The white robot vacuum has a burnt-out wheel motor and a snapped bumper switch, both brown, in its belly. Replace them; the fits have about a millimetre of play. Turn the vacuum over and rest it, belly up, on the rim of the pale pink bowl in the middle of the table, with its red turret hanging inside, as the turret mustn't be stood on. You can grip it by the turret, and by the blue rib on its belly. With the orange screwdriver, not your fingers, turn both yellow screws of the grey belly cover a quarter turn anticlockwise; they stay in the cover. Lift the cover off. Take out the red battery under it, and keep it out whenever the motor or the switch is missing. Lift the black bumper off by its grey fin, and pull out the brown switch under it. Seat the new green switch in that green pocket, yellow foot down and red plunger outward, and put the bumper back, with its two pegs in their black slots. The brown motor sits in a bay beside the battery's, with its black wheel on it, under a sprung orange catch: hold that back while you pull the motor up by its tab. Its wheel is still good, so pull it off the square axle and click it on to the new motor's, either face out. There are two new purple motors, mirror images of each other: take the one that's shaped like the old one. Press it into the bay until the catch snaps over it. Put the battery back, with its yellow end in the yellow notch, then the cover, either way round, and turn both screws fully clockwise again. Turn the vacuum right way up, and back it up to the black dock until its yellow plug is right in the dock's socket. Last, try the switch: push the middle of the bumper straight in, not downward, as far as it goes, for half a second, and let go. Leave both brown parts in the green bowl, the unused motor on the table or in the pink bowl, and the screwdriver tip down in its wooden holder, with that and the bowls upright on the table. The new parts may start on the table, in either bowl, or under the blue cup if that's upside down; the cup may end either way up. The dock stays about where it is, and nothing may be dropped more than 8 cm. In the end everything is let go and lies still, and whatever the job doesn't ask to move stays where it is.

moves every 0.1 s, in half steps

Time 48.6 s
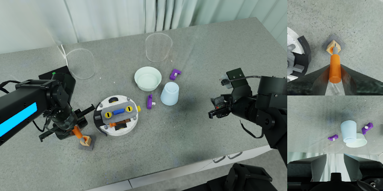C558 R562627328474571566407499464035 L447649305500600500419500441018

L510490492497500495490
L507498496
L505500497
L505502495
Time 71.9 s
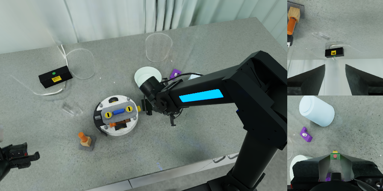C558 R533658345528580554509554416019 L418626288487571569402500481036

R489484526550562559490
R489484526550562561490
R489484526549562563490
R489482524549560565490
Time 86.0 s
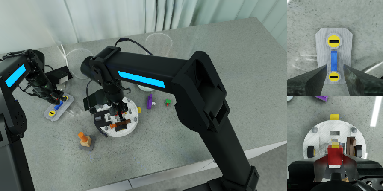C558 R481649329502600499531498405029 L412666344500600499410501545031

R531454525503508503490 L521458491502510501500
R551466541503514503490 L537462487502518501500
R581482559502520501490 L566466477502532501500
R599492570502524499490 L585470469500542500500
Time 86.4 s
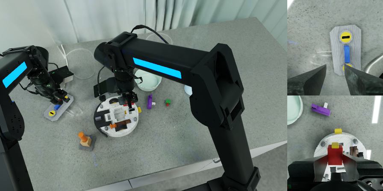C558 R492644337501600499520499402029 L421659339500600499417501556032

R608494575502526501490 L599468463502548499500
R610494577502526501490 L605468458502552499500
R608494575502524501490 L610466455502554501500
R609496573502524501490 L612466456500556500500
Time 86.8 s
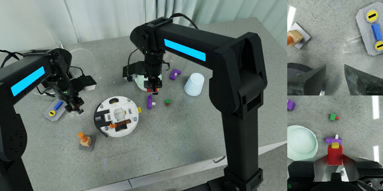C558 R514644352501600498500498400029 L442652331500600499440501580032

R609496573502524501490 L600472459500550500500
R608496575502524501490 L592476461500546500500
R594508573504520501490 L570490471502536501500
R582520564504518501490 L555502480502528499500
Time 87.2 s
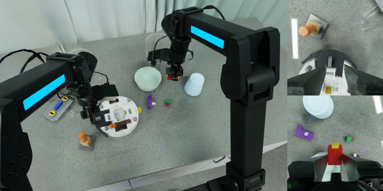C558 R534645365501600499483499401029 L458649324500600499464501593032

R551546547504512501490 L526520488500516500500
R532562536506506502490 L509530496500508500500
R511578520 L500522500
R503586511 L499512502
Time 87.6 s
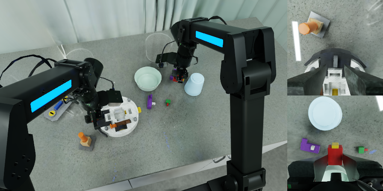C558 R540658370500600500479500402029 L461652322500600499468501595032

R500584506 L499502504
R499580504502500499490
R499556504
R501540502501498498490
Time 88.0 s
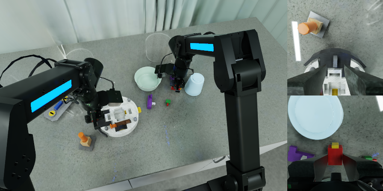C558 R540671370500600500479500402029 L461652322500600499469501595032

R501526502
R502524501
R502512501
R502504501
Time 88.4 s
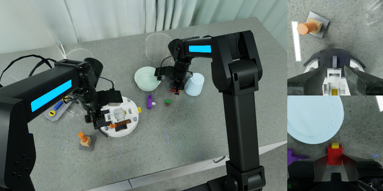C558 R540675370500600499479499402030 L460652323500600499469501595032

R502502501501500498517
R501500502501500498517
R502500501501498498515
hold
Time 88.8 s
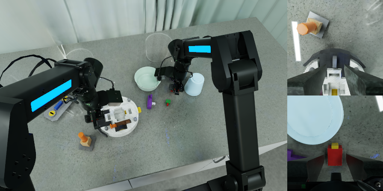C558 R540675369500600499479499402045 L460652323500600499469501595032

hold
hold
hold
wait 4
R500488500 L502512499
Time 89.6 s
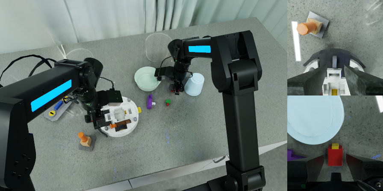C558 R540675370501600500479500402045 L460653323500600499469501595032

R501476498 L505522497
R500468500 L504530495
R500468500 L502532492
R500482500 L504520495
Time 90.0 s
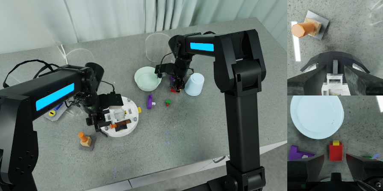C558 R540670370501600500479500402045 L460657322500600499469501595032

R500492500 L503508497
L502500499500498500468
L503500497498498499468
L503500497498500499481
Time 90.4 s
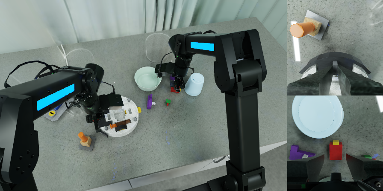C558 R540669370501600500479500402045 L461658322500600500469501595008

L502500499500500500493
L502500499500500500493
L502500499500500500493
hold
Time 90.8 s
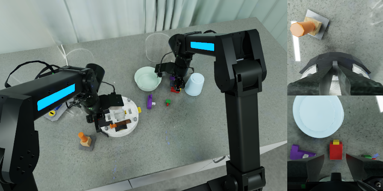C558 R540669370501600500479500402045 L461658322500600500468501595008

hold
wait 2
R502482494498502499484 L499486496
R503460490496502499483 L500470494498500499493
R502426492496500499490 L499458496
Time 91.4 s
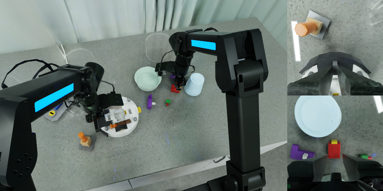C558 R540665369501600498479499402030 L461655322500600499468501595008

R499404496 L499456496
R483408487501498502500 L499452498
R468420479501494504500 L499448498
R443450466500490506500 L490446499500498500493
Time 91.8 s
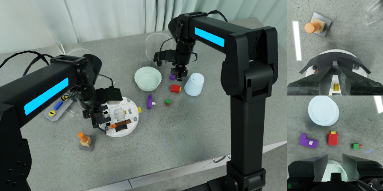C558 R537649368501600500483500401030 L461646321500600499468501595008

R425468457500488508500 L481448501500496500493
R402488440497484510500 L445462504500488500493
R392498431497482510500 L418474505500484500493
R386500430499480510500 L385486504500478500493
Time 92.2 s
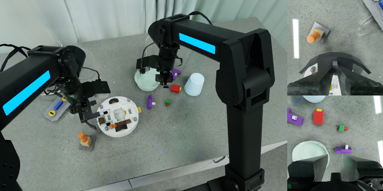C558 R519646357497600499496499400030 L449640322501600499460501592008

R386498432499482510500 L374492505500476500493
R388498432499482510500 L366496505502474501493
R388500430497482510500 L365498507502474501493
R389500428497482510500 L382510507502478501493
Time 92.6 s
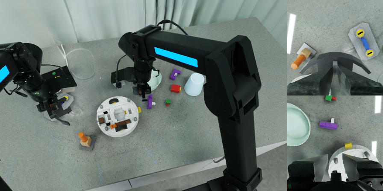C558 R498646343493600498510499401030 L424640323500600500443500582008

R388502430497482510500 L396520509502482501493
R388500432499482512500 L436542507502490501493
R387500434497482512500 L462556508
R392504440497482510500 L489558503500500500493
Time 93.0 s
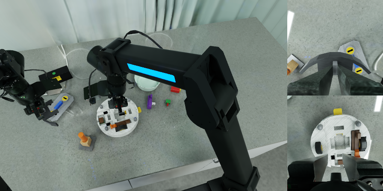C558 R476646331487599496524500403030 L413648324500600500438500578008

R400510442498484508500 L496554499
R430526458498490506500 L498530499
R455538475498496506500 L498510501
R479546492 L496500505
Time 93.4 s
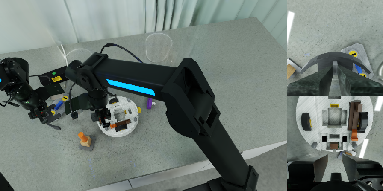C558 R464651323485599495532500405030 L413654323500600500438501578008

R494548498498502501500
R501532498
R500514500
hold
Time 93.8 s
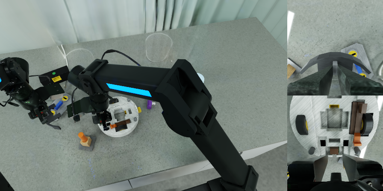C558 R464656323486599495531500405030 L413653323500600500438500578008

hold
hold
hold
hold
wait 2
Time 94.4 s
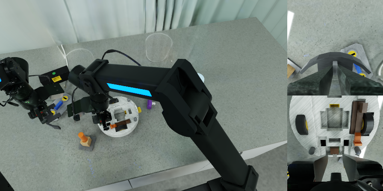C558 R464656323485599494531499405030 L413653323500600500438500578008

hold
R499510498502498501500
R497522497501496502500
R497528497
R499528498
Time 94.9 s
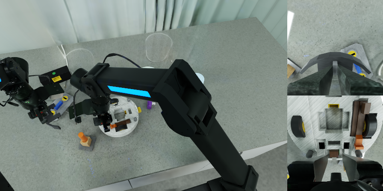C558 R464660323484599494531500405030 L413653323500600500438500578008

R499518498
R498508499
R498500499500498500470
R498500499501498498470
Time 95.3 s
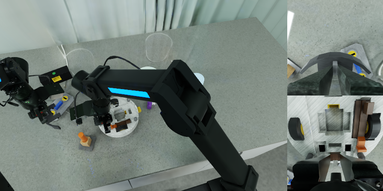C558 R464662323484599495531500405019 L413653323500600500438500578008

R500500500499498498482
R500500500501498498482
R501500498500498500482
hold
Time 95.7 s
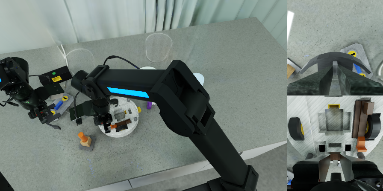C558 R464662323485599494532499405019 L413653323500600500438500578008

hold
R501486498
R503472497499500498490
R503458497
R502452499
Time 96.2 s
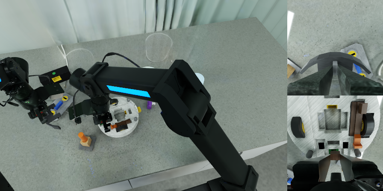C558 R465658322486599493533498405019 L413653323500600500438500578008

R500446500
R499444502
R507448514501506502490
R515454527501510502490
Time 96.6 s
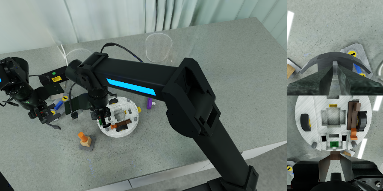C558 R465649323485599494532499405019 L413653323500600500438500578008

R534468557502524501490
R547478579502532501490
R562488600502542501490
R571490613502546501490
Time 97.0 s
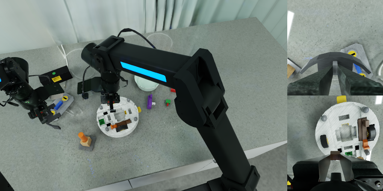C558 R475646338484599497512499401019 L413653323500600500438500578008

R574490616502548501490
R575494614500548500490
R577500612499548498490
R577498612499548498490
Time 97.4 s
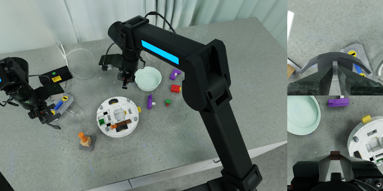C558 R488645360484599502482499402019 L413653323500600500438500578008

R571502606501546498490
R566510601502544499490
R549534580502534501490
R537552564504526501490
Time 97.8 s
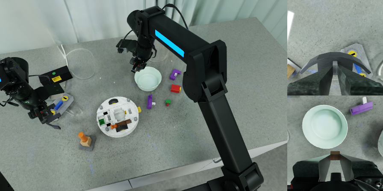C558 R499650377484599506459499409019 L413653323500600500438500578008

R516570540504514501490
R505580526506508502490
R503584513
R502580509502502499490
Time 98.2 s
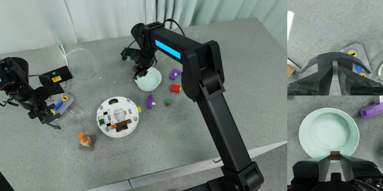C558 R501665379484598507455499411019 L413653323500600500438500578008

R504558507
R505542505501502498490
R505528505
R505526505
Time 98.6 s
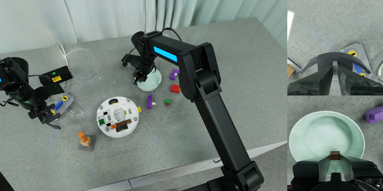C558 R501673379485599506455499411019 L413653323500600500438500578008

R505514505
R505508505
R505504505501502498514
R505502505501502498514
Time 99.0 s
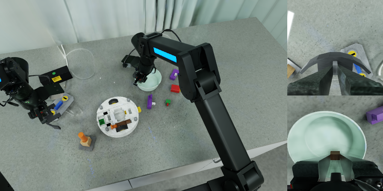C558 R501674379485599507455499411025 L413653323500600500438500578008

R505502504501502498512
R505500505
R505500505
R503500505
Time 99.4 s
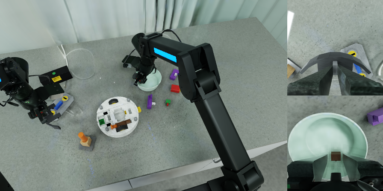C558 R501674379485599507455499411031 L413653323500600500438500578008

hold
hold
hold
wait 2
R501480496
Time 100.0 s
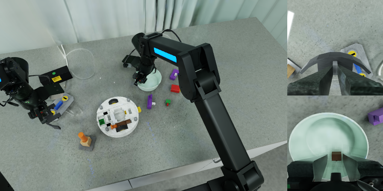C558 R501674379485599507454499411031 L413653323500600500438500578008

R504462495498500499500
R504440495
R503426497
R509436490501484498500
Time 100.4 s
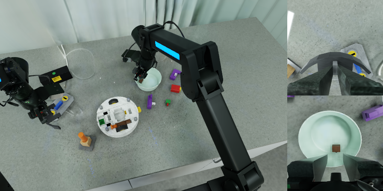C558 R502664379486599507455500411031 L413653323500600500438500578008

R517452484501470496500
R531476471500444492506
R540490459501426490506
R544498452501414490500
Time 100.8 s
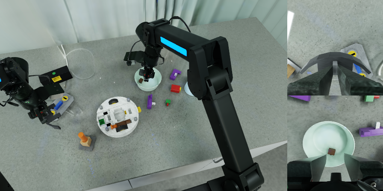C558 R508660374488599502487501401037 L413653323500600500438500578008

R544498454500410492500
R543496456500408494500
R546498452497408495500
R545498450497408497500
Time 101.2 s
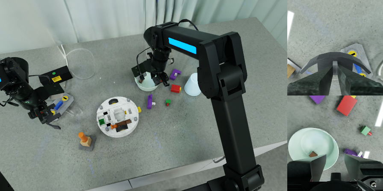C558 R516660367492600496541500409037 L413653323500600500438500578008

R545498450496408499500
R545498450496408501500
R547498450493408502500
R544502454493410504500
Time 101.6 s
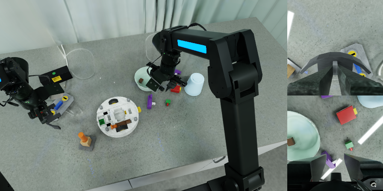C558 R524660359495599490582499443037 L413653323500600500438500578008

R544506454492414506500
R531522463493436504500
R519536474495456505500
R509544482495476503500
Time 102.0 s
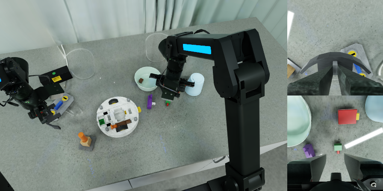C558 R529664354496599486597500476037 L413653323500600500438500578008

R507546483494490500500
R504528486
R501510488
R501500488
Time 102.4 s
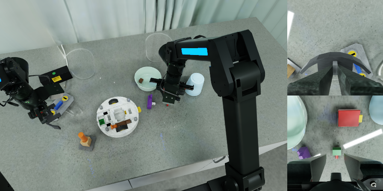C558 R529669354496599485597500478037 L413653323500600500438500578008

R501500488
R502500486
R502500486
R501500488
R500498492
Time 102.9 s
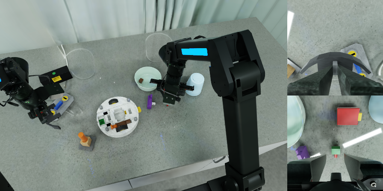C558 R530669353497599484598500478037 L413653323500600500438500578008

R499498496
hold
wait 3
R499510502
R498522506502500501500
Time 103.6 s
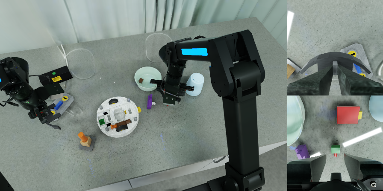C558 R529670352496599483598500478037 L413653323500600500438500578008

R501530504
R502534501
R502522499
R502512501
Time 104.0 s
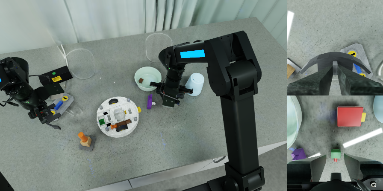C558 R530674352496599484598500478037 L413653323500600500438500578008

R501506502500500500463
R501504502500500500463
R502504501500500500476
R501504502501500498482
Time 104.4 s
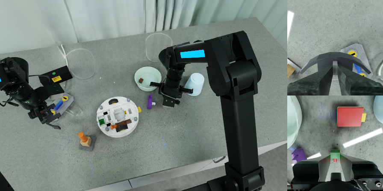C558 R530674352496599484598500478019 L413653323500600500438500578008

R501504502501500498482
R502504501501500498482
hold
hold
R502482499
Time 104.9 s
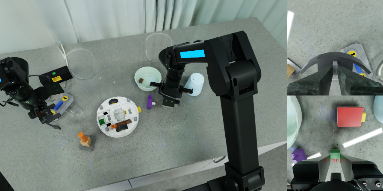C558 R530674352496599484598500478019 L413653323500600500438500578008

R504462495499500498490
R502438492
R503420490496500499490
R498400491
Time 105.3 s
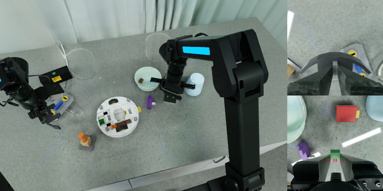C558 R530664352497599483598499479019 L413653323500600500438500578008

R496388491
R476402483500508500490
R457424476502514501490
R423456463502522501490
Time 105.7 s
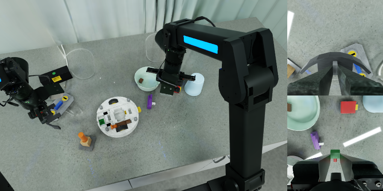C558 R524649350497599485597499475019 L413653323500600500438500578008

R402472457502530501490
R384482448501536502490
R374486445501542504490
R371488442499544504490
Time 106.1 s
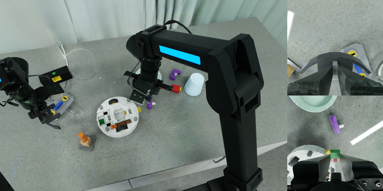C558 R503647341496599488591499458019 L413653323500600500438500578008

R371490442498544506490
R373490441496544505490
R373490441494544507490
R380494445494542507490
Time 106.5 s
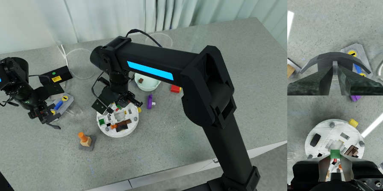C558 R479647330492599490578501438019 L413653323500600500438500578008

R388498447492540506490
R417514463495532505490
R442528476495524505490
R474536491497514503490
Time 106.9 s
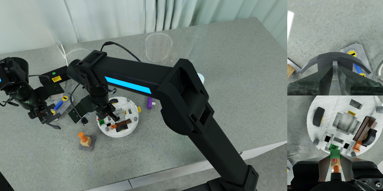C558 R465653324490599490567499426019 L413653323500600500438500578008

R488536497497508503490
R495518496
R495504496
R497496497
